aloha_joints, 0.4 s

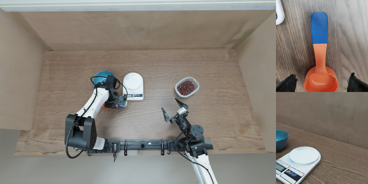R joints 16 1 2 0 -16 -7, 216 -145 226, 85 53 2, 52 -84 12, 91. L joints -11 96 62 -58 1 87, 270 195 89, -3 0 -100, -99 13 3, 50. Camera 38 26 912, 35 1 -94, -2 -100 -1
[-0.195, 1.668, 1.080, -1.014, 0.014, 1.512, 0.55, 0.285, 0.010, 0.027, 0.001, -0.272, -0.116, 1.00]

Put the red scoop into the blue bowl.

[-0.198, 1.672, 1.068, -0.992, 0.011, 1.507, 0.55, 0.285, 0.010, 0.027, 0.001, -0.272, -0.116, 1.00]
